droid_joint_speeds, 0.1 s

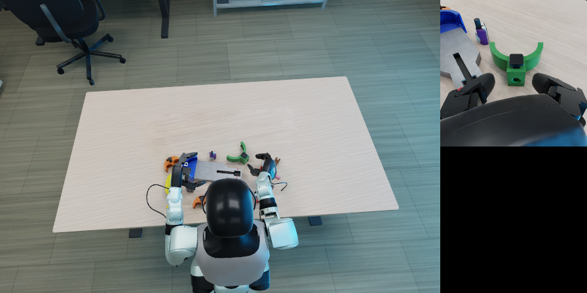R joints -26 -2 -2 5 -13 42 -26, 360 -124 75, 61 64 -47, 72 -70 -1, 47, tips -13 54 127, -14 110 126, -47 42 55. L joints -6 16 8 -34 -2 20 -6, 276 103 224, 29 -96 -5, 88 25 40, 94, tips 19 25 124, 20 135 130, 46 40 54. Camera -112 27 1105, 47 -1 -88, -5 -100 -2

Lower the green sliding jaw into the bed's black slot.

[-0.08, 0.03, -0.04, 0.16, -0.01, -0.02, -0.09, 0.54, 0.000, 0.000, 0.000, 0.000, 0.000, 0.000, 0.000, 0.000, 0.000, 0.00, 0.00, 0.00, 0.00, 0.00, 0.00, 0.00, 0.00, 0.000, 0.000, 0.000, 0.000, 0.000, 0.000, 0.000, 0.000, 0.000]
